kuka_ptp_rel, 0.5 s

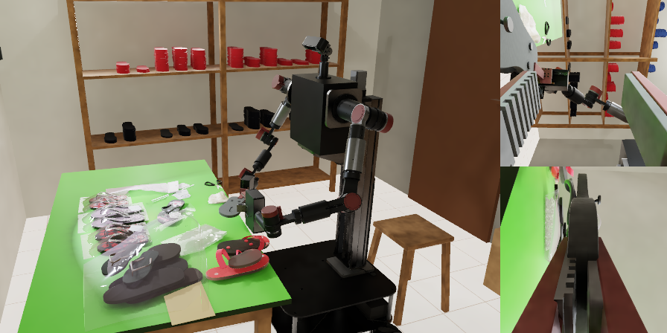R joints 112 -72 -146 -60 0 -38 -64, 365 -42 50, 56 82 10, -8 -7 99, 4. L joints -110 -67 114 -65 -121 79 12, 429 192 157, 0 -100 -2, -1 -2 100, 42. Camera 953 1674 868, -33 -88 -34, -94 35 0

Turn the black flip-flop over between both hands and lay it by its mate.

R: PTP_REL {A1 3.03, A2 4.05, A3 -2.57, A4 -7.30, A5 -0.53, A6 4.55, A7 4.62}
R: GRIP(0.0)
L: GRIP(40.4)
